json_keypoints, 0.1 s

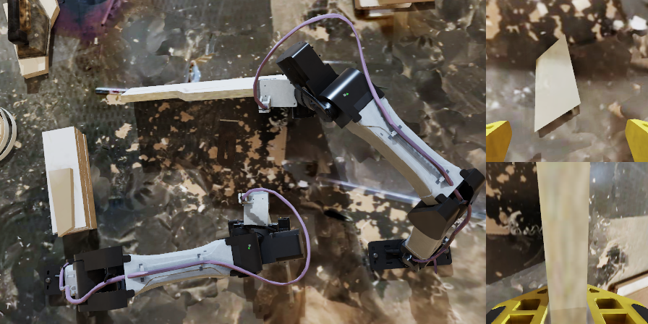R 371 -126 237, 45 14 -88, 89 2 46, 17. L 93 -38 92, 35 -18 -92, -3 -98 19, 83. Camera 51 10 1073, 20 -1 -98, -7 -100 0
{"right": {"points": [316.4, -141.8, 343.2, 354.2, -126.0, 228.9, 387.0, -125.3, 245.8]}, "left": {"points": [51.2, -15.5, 202.7, 91.2, -88.1, 101.9, 94.2, 13.0, 82.8]}}

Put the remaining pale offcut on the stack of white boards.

{"right": {"points": [316.6, -141.9, 343.1, 362.0, -126.0, 232.7, 379.8, -125.6, 241.9]}, "left": {"points": [50.9, -21.6, 194.0, 95.6, -88.9, 91.4, 97.3, 13.3, 77.0]}}
